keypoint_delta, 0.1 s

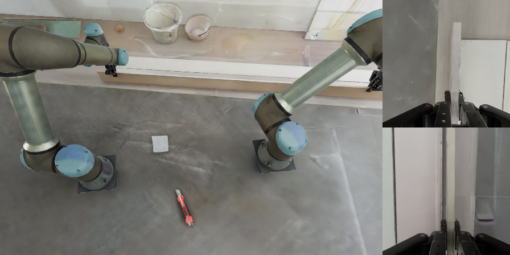R 960 1026 706, 0 100 0, -9 0 -100, 11. L -466 1026 832, 0 100 0, 8 0 100, 11. Camera 1122, -2 91 42, 100 2 0

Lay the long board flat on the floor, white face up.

R501498499499500491501501514 L501501499499499491500499513
